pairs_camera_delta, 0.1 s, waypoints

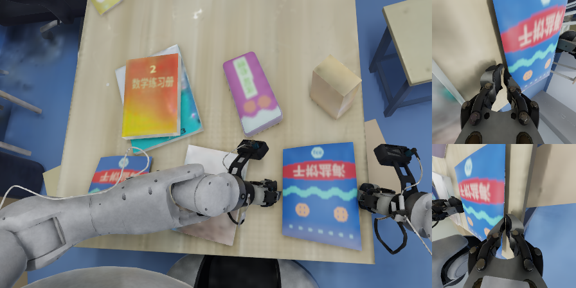R 328 115 795, -32 -9 94, 94 8 33, 0. L 145 121 836, 71 12 69, 69 7 -72, 0. Camera 869, -22 -25 -94

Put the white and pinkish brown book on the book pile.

R: position x=-6 y=-7 z=-23 rotation rx=+0.0 ry=+0.0 rz=+0.3 | L: position x=-7 y=-4 z=-21 rotation rx=-0.7 ry=-0.1 rz=-0.5
